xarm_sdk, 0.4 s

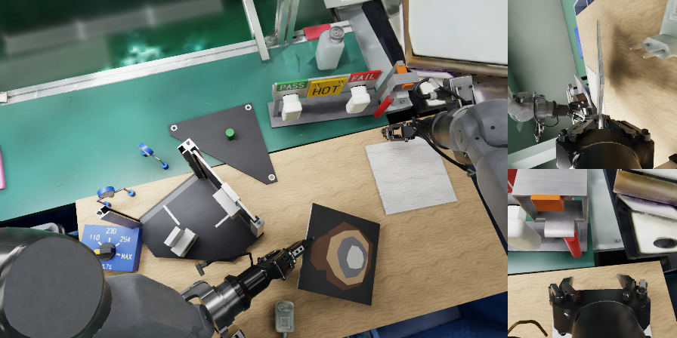R 761 -151 32, 37 17 -91, 41 -91 0, 79. L 442 18 83, 72 -65 -25, -2 34 -94, 5. Camera 363 114 768, 28 7 -96, 23 -97 0
right.set_servo_cartesian([761.1, -151.2, 31.5, -180.0, -24.1, 24.3])
right.set_gripper_position(767)
left.set_servo_cartesian([441.8, 18.0, 83.5, -104.9, 13.6, -136.0])
left.set_gripper_position(48)

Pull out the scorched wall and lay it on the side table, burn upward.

right.set_servo_cartesian([761.2, -151.3, 31.5, -180.0, -24.2, 24.3])
right.set_gripper_position(778)
left.set_servo_cartesian([440.5, 16.1, 60.9, -104.7, 13.2, -136.3])
left.set_gripper_position(0)
